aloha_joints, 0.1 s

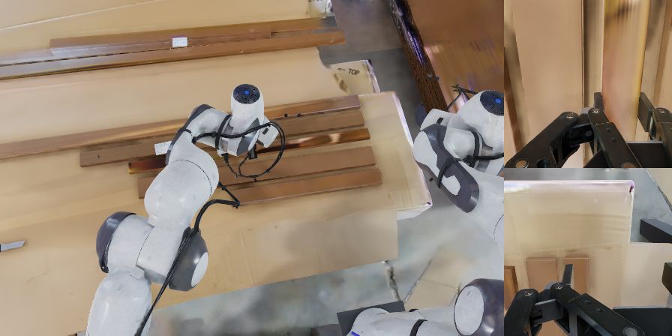R joints -1 -11 -25 -140 -6 130 -112, 411 -537 213, 0 0 -100, -100 2 0, 85. L joints -28 50 -6 -78 3 127 56, 617 -69 44, -3 -2 -100, 100 -2 -3, 36. Camera 97 19 1260, 35 -6 -93, -18 -98 0
[-0.485, 0.879, -0.102, -1.359, 0.059, 2.223, 0.983, 0.41, -0.019, -0.188, -0.440, -2.443, -0.106, 2.267, -1.955, 0.97]

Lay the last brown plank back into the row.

[-0.511, 0.869, -0.086, -1.354, 0.082, 2.225, 0.955, 0.00, -0.019, -0.188, -0.440, -2.443, -0.106, 2.267, -1.955, 0.97]
